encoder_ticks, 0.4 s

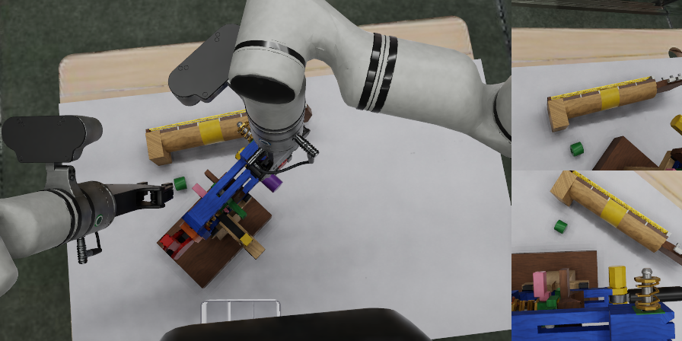R joints 86 99 -133 -68 82 93 33, 300 -34 276, -5 -4 -100, 63 -77 0, 18. L joints -30 -69 131 122 122 60 120, 284 138 253, 24 -34 -91, -19 -94 30, 31. Camera 147 14 1018, 19 -2 -98, -11 -99 0
3023,3180,537,1278,2977,3108,2418,18,1703,1258,3540,3438,3441,2732,3411,31

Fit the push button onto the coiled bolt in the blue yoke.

3023,3180,537,1278,2977,3108,2418,0,1700,1191,3528,3393,3470,2799,3241,31
